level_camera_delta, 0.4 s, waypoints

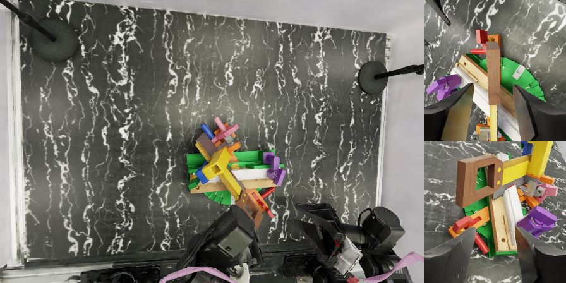R 334 578 -241, -97 15 19, 11 -45 89, 49. L 175 551 -251, 68 66 -33, -72 49 -49, 46. Camera 723, 18 98 -7, 98 -18 0

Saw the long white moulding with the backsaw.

R500500500500500500499 L500492499501500501501
